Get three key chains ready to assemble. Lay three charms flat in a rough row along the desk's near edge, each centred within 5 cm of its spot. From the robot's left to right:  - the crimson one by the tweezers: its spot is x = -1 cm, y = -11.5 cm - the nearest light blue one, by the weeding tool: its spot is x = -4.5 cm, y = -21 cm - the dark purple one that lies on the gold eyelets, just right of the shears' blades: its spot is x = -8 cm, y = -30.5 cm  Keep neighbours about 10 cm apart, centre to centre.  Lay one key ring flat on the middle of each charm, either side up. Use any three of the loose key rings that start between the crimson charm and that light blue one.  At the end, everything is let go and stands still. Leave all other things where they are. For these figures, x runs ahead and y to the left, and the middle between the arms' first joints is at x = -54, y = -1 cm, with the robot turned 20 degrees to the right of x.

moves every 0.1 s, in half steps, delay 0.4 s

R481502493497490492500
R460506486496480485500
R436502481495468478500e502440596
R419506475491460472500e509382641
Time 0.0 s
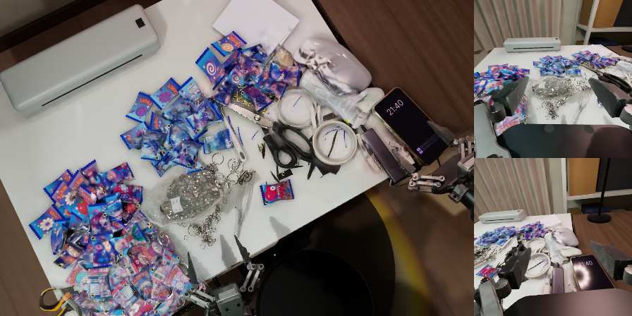C577 R577767323442526577580500560089e699777230 L484768274467527591594499534089e494778121

R411502478493454464463
R406504479494450460463
R402506479493448457471e439284650
R395512475491442454489e402260640
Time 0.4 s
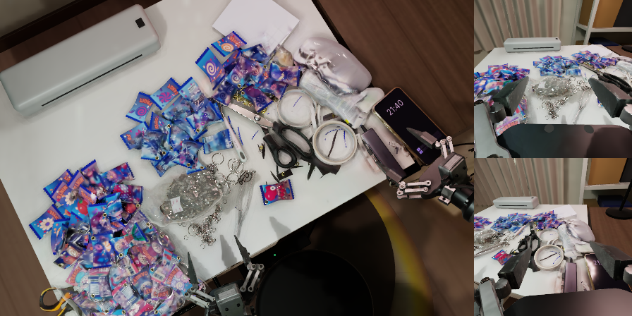C577 R567770318432538563567496574089e699769242 L484768274467527591594499534089e494778121

R390524475490436447500e361228627
R388536481490430440500e318232612
R396552491493426435500e282254590
R407560510495428434500e254290560
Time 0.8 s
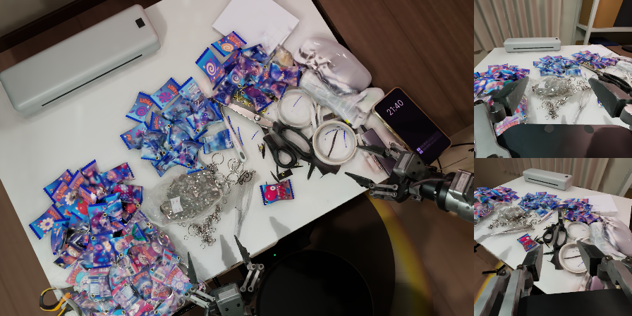C577 R549772310426555538540491591053e693741268 L484768274467527591594499534089e494778121

R429558529500446447500e277354524
R443558524501462461500e310420500
R461548517502486481500
R474536508
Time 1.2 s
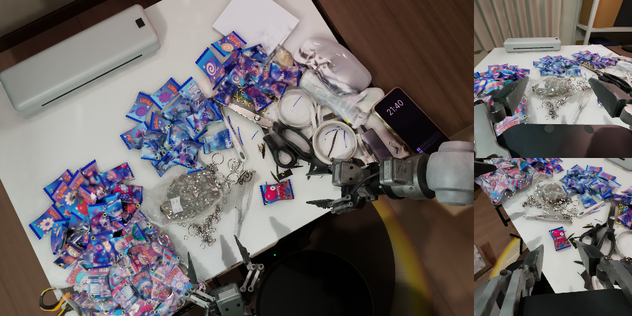C577 R528781299435576500496497600052e668713285 L484768274467527591594499534089e494778121

R488522501e478492496
R496510498e485486495
R502502505
R500500504
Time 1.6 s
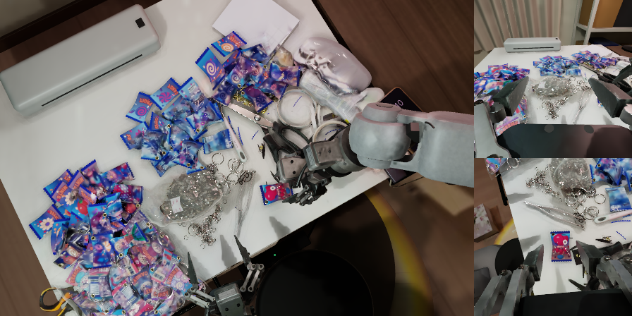C577 R518790301454588487474500596052e636697287 L484768274467527591594499534089e494778121

hold
hold
R501504503
R502508501
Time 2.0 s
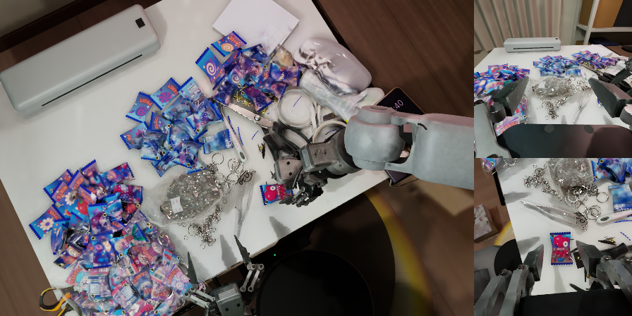C577 R517793300455588487474501597052e634696287 L484768274467527591594499534089e494778121

R500510500502498501500e488478492
R503512499e485472491
R506514501
R504516500
R501514498
R502516496e481484493
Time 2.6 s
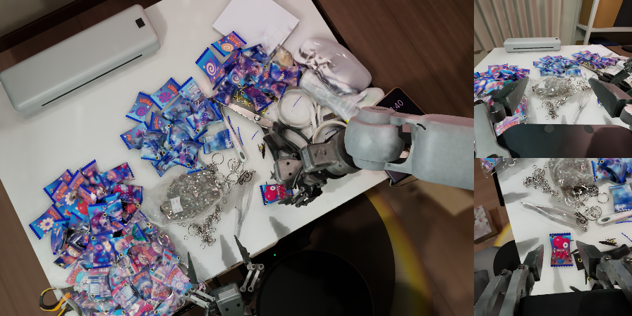C577 R516794300454588487473500596052e633695287 L484768274467527591594499534089e494778121

R501518498e478480490
R505516504
R503514503
R499514502
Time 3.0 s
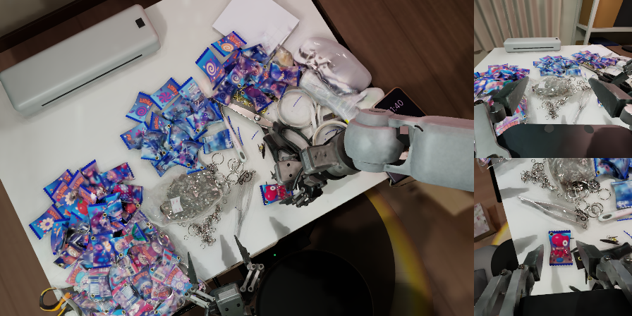C577 R517796300454588487473500596052e632693286 L484768274467527591594499534089e494778121

R500516500
R501516498e485492495
R502516501e485492495
R505514504
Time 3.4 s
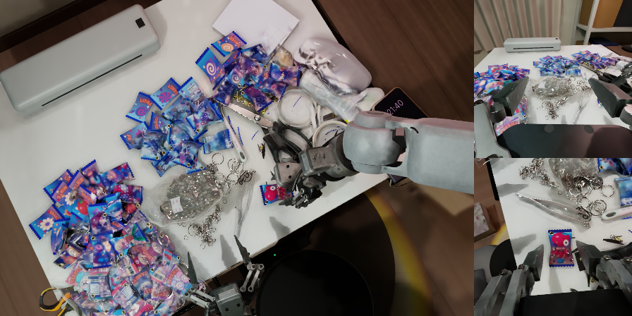C577 R517799300454588488473499596052e629691285 L484768274467527591594499534089e494778121

R503514503
R500516500
R501516498
R500516500
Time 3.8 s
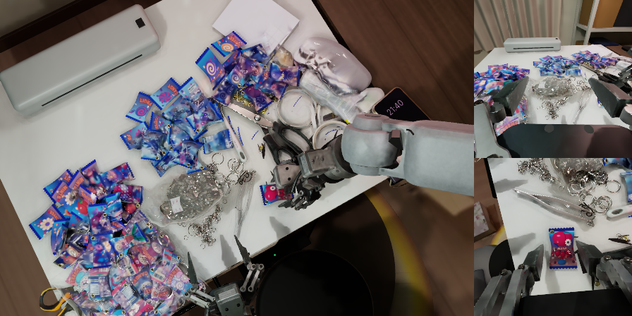C577 R517802300454588487473500596052e627691285 L484768274467527591594499534089e494778121

R500516500
R502518501
R500500500
R500500500500500500500
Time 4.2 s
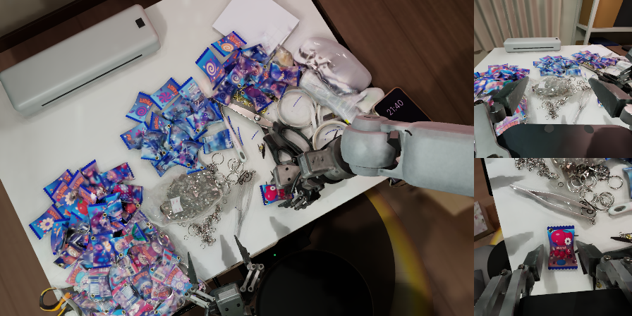C577 R517804300454588488473500596052e627692285 L484768274467527591594499534089e494778121

hold
hold
R501502498500500500494
R501502498500500500494
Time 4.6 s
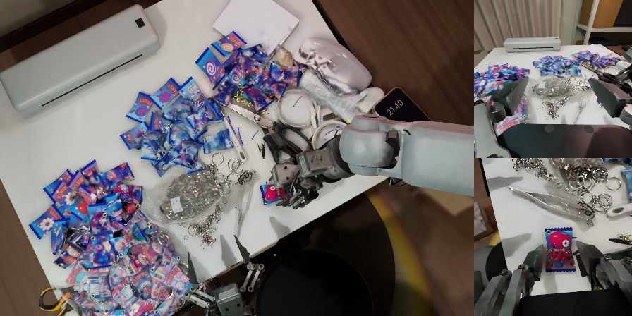C577 R516804301453588488473499596052e626693285 L484768274467527591594499534089e494778121

R503502499500500500488
R503502499500500500488
R502502501500500500488
R502502501500500500488
R502502501500500500488
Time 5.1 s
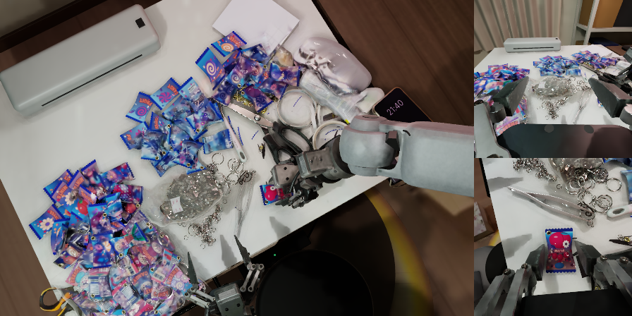C577 R516804301453588488473499596047e626693285 L484768274467527591594499534089e494778121

R502502501500500500494
R502502501500500500494
R503494499500500500494
R503484499501500498504
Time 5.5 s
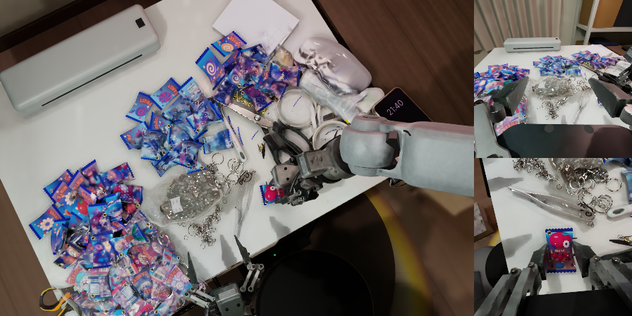C577 R516804301453587488473499596040e626693285 L484768274467527591594499534089e494778121

R500460491
R494438484
R493452486
R495478496
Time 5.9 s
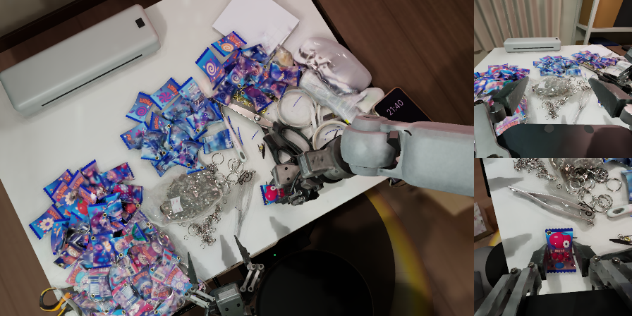C577 R516804301453588488473499596040e627692285 L484768274467527591594499534089e494778121

R499498497
R499498497
R499498497
hold
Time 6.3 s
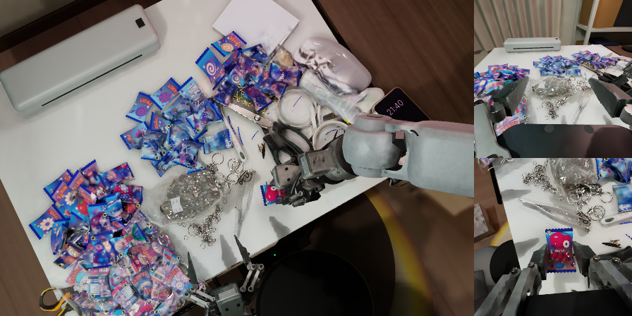C577 R515796299453588489473498596040e628688284 L484768274467527591594499534089e494778121

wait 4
R496498480498494499500
R491496463498490499500
R482500443500482500500
R481506427500476500500
R486528440498478499500
R492546461498482499500
R498546486499492497500
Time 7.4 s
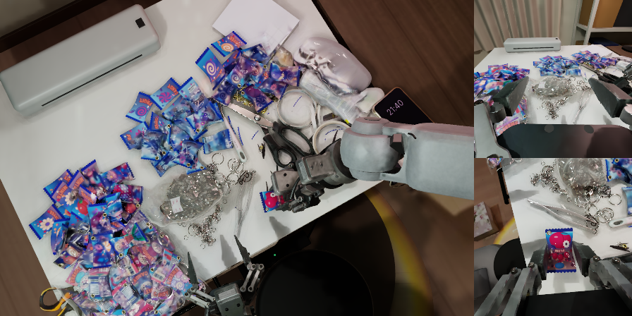C577 R515796294455588485469500595040e627687283 L484768274467527591594499534089e494778121

R502534496
R502516501
R501508503e505512504
R499504502e505510504
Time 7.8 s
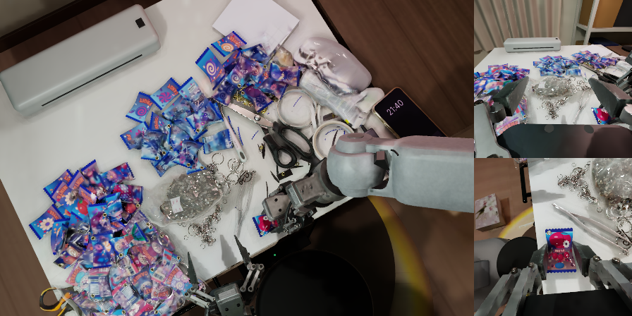C577 R512801284457588479456500590040e622689283 L484768274467527591594499534089e494778121

hold
hold
hold
hold
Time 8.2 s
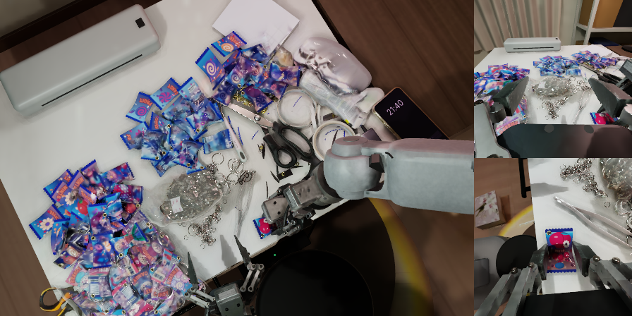C577 R512804284458588478455501589040e621691283 L484768274467527591594499534089e494778121

R501500503502500501514
R501500503502500501511
R501500498500500500508
hold
hold
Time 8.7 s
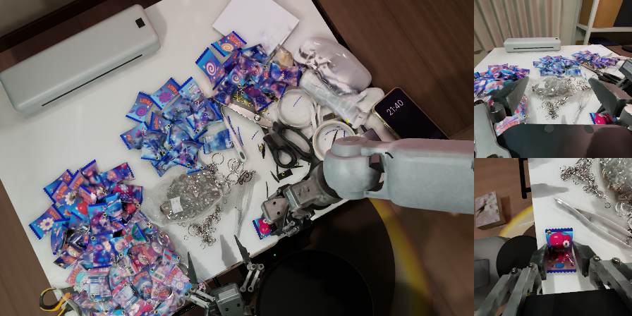C577 R512804284458588478456501590041e621692284 L484768274467527591594499534089e494778121

hold
hold
R500480500
R500462500
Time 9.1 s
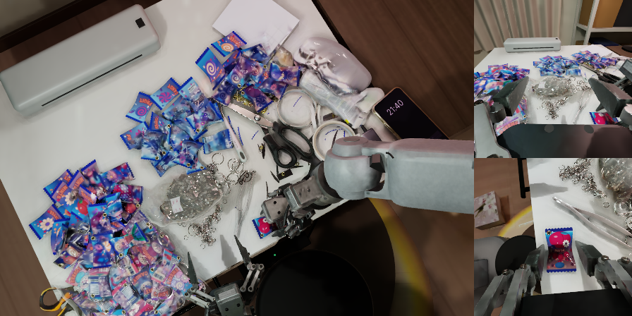C577 R512804284458588479456500590050e622692283 L484768274467527591594499534089e494778121

R487440518500504504500
R478428534499510506500
R457448568500518509500
R440470596500522513500
R436494605499522513500e470554508
R434502604499522511500
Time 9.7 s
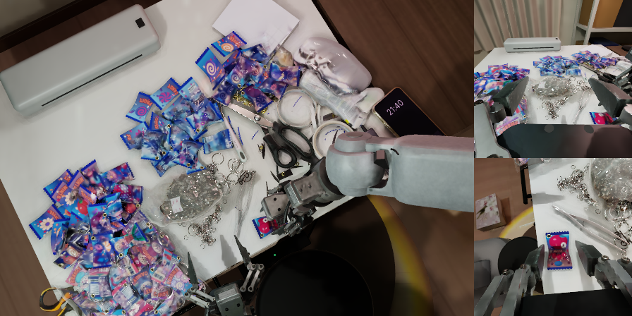C577 R511796286457588479458501591050e622689283 L484768274467527591594499534089e494778121

R433504601499524513500
R435504598499522513500
R448512584499520511500
R454516571500516509500e456564491
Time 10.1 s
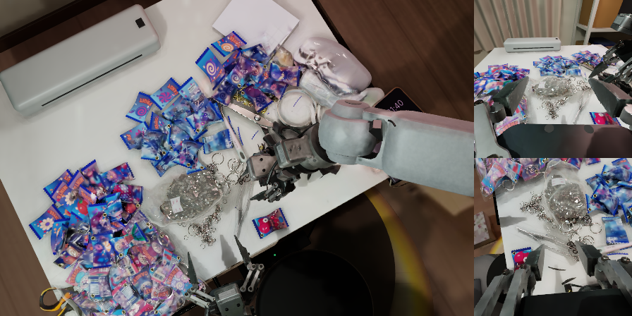C577 R500791304447584486472498596050e619694283 L484768274467527591594499534089e494778121

R467520547500508504500e460556490
R476520528
R487512514
R495504506
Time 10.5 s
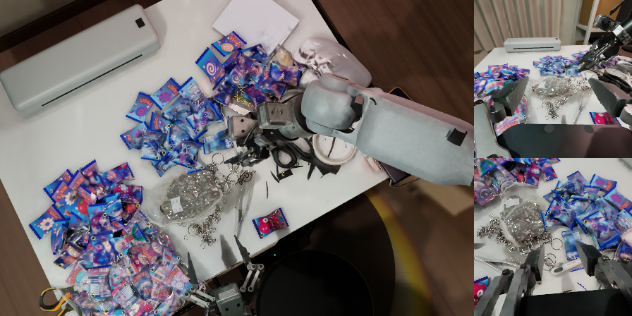C577 R489792323440580495486496599050e610705282 L484768274467527591594499534089e494778121

hold
hold
hold
hold
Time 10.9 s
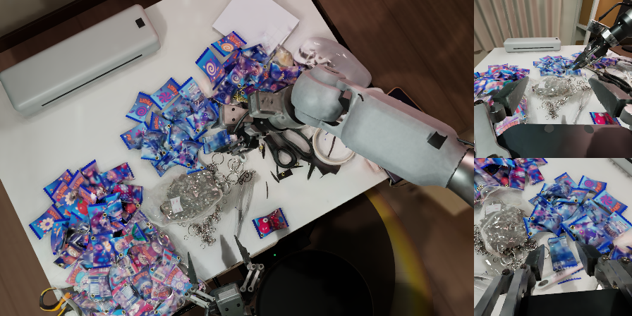C577 R485795328438579496489497599050e604712281 L484768274467527591594499534089e494778121

hold
R500510500
R500520500
R503526499
R502528501
R501524503
R501522503
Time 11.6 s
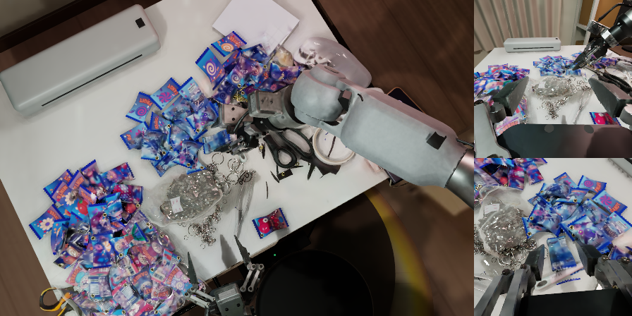C577 R484796328438579496489496599050e603713280 L484768274467527591594499534089e494778121

R499514502
R499510502
R499506502500502500494e505512503
R501502503500502500494e505510503
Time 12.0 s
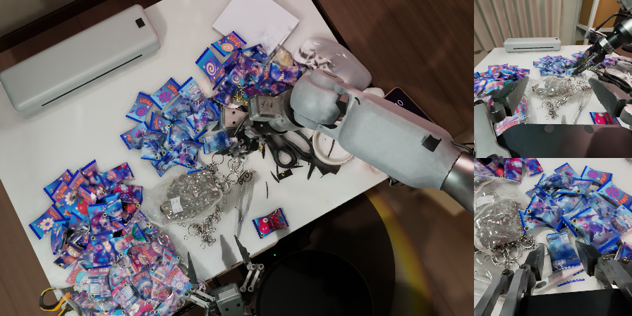C577 R485801328438579495488497599050e602716280 L484768274467527591594499534089e494778121

R496496498498502504488
R499498502499500502488
R500498500500500500488
R501498503500502500488
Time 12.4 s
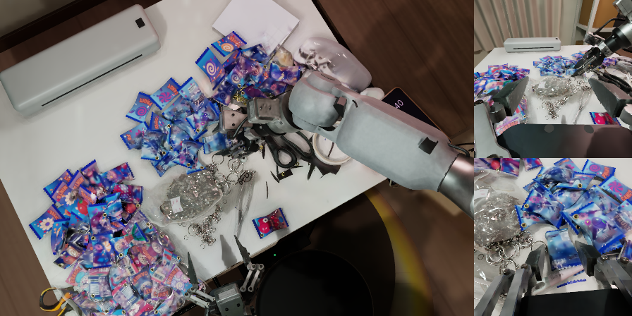C577 R485803328439579496488496599047e602718280 L484768274467527591594499534089e494778121

R500498500500500500494
R500498500500500500494
R499488502500500500494
R499480502500500500504
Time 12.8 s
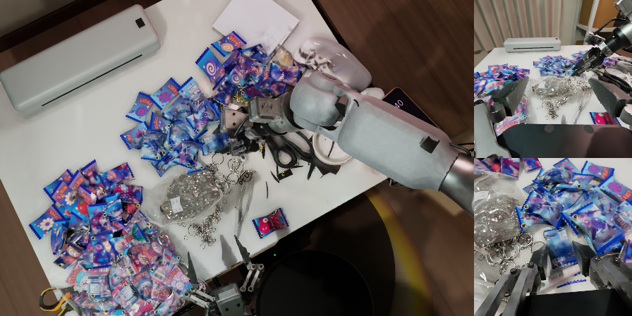C577 R485803328438579496489496599040e603718280 L484768274467527591594499534089e494778121

R507462499
R514448493
R510460498
R501480498
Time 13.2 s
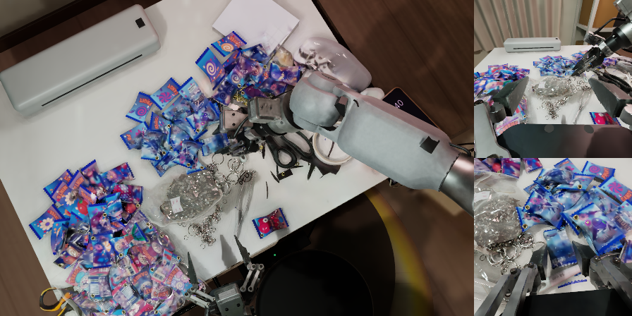C577 R485802328439579496489497599040e603718280 L484768274467527591594499534089e494778121

R499496497
hold
hold
hold
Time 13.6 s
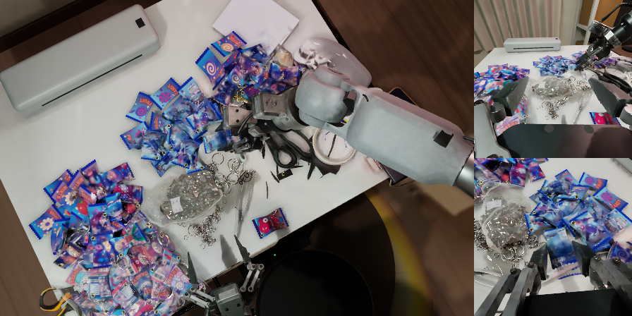C577 R487796327439579496488496599040e607713282 L484768274467527591594499534089e494778121

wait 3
R518498491
R536498479
R560498462498496499500
R575498449496492500500
R594498436496492500500
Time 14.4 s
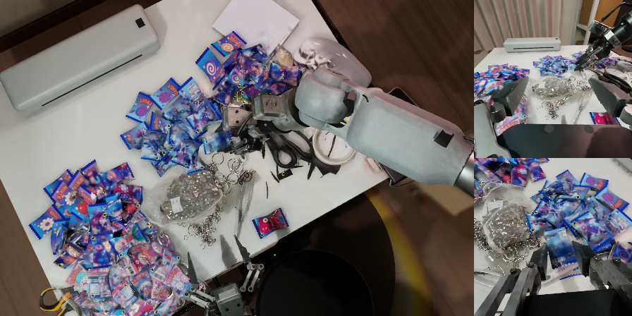C577 R486795327439579496489497599040e607712282 L484768274467527591594499534089e494778121

R607496431497492501500
R616496422496490498500
R620500423496492498500
R611504428498492499500
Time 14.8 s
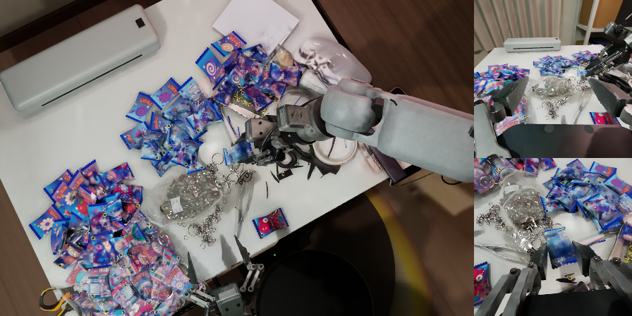C577 R500795320439579494487497599040e624707287 L484768274467527591594499534089e494778121

R605508432498492499500
R572528450
R546548468
R524550482
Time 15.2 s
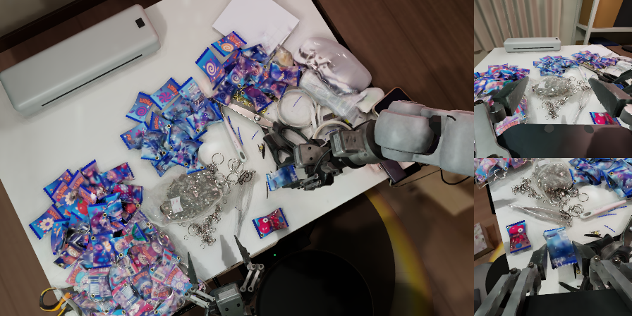C577 R522794306439579489482499598040e648702288 L484768274467527591594499534089e494778121

R512542492
R503522499
R502512501
R500506500
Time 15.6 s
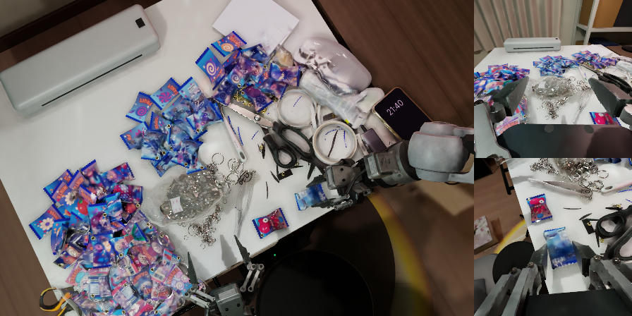C577 R535800297439578487479499598040e661702287 L484768274467527591594499534089e494778121

R501506498
R503504499
R503504499
R503504499
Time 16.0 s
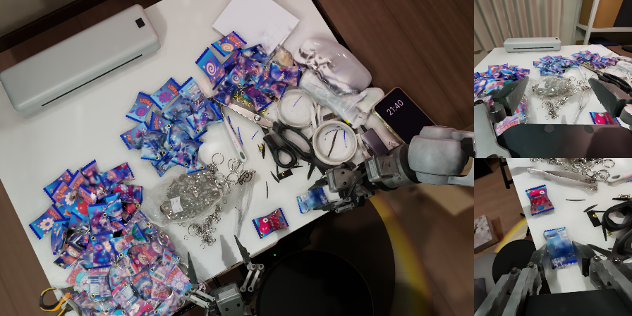C577 R535803297439578487479500598040e661704287 L484768274467527591594499534089e494778121

R503504499
R503504499
R503504499
R503504499
R503504499
R503504499
R503504499498500499514
R503504499498500499511
R500502500500500500508
R497496501
R497496501
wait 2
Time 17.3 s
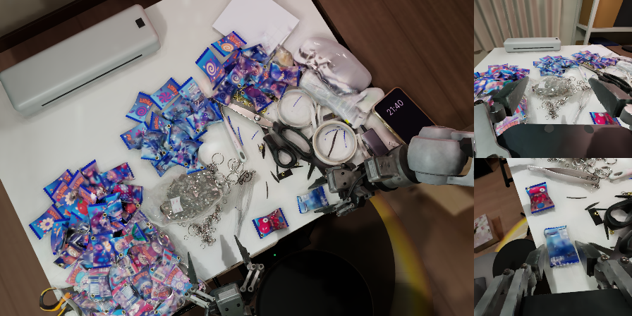C577 R536804297440579487479500598049e661704287 L484768274467527591594499534089e494778121

R497474501
R497454501
R483430527498516499500
R471420553499532497500
R450442589500548496494
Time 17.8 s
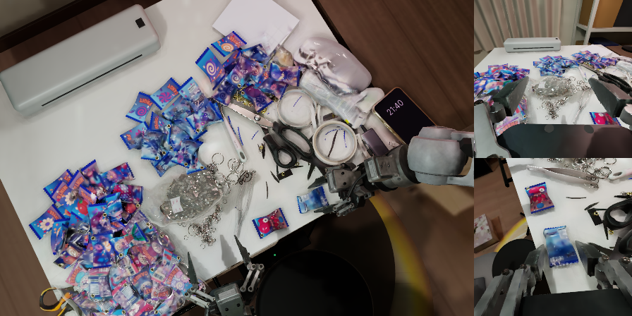C577 R536804297440579487479500598050e661703287 L484768274467527591594499534089e494778121

R436470609499560493494e428484508
R433490616498564490495e403490510
R436494618501564489500
R434494619500564491500
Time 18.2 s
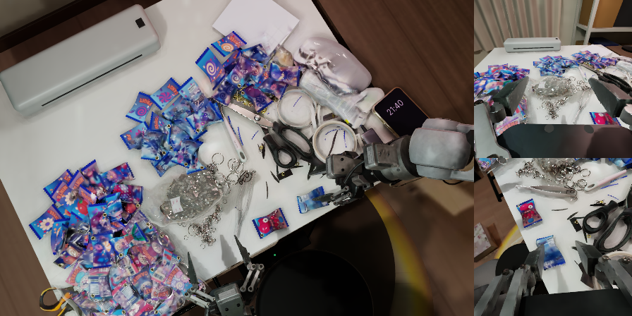C577 R533793305441581496497502600050e659700286 L484768274467527591594499534089e494778121

R433496615497564492500
R440500600499556493500e365510481
R448506588501548494500e368510470
R467512566502528496500
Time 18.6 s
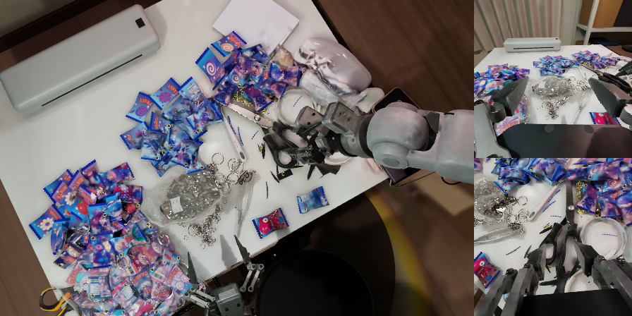C577 R522792329453586521544502590045e640699288 L484768274467527591594499534089e494778121

R480516548503510499500
R493510525
R499500513
R497496501
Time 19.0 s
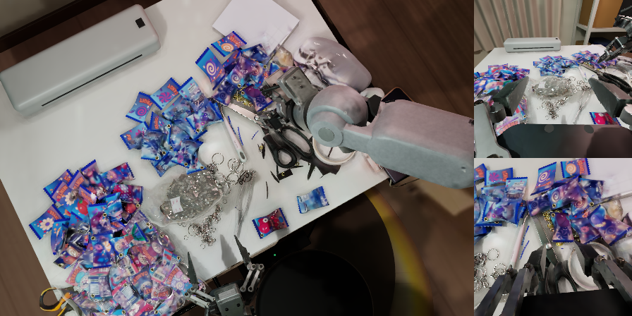C577 R511794346468588534573500568045e616702284 L484768274467527591594499534089e494778121

R497496501
R496494500
R496494500
R496494500
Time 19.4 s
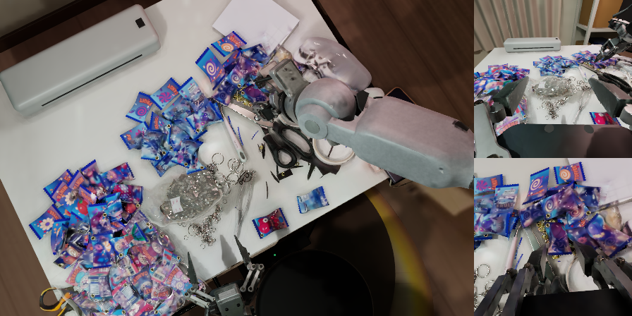C577 R510796351470588536575499566045e609703282 L484768274467527591594499534089e494778121

R496494500
R496494500
R497496501
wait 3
R498510499
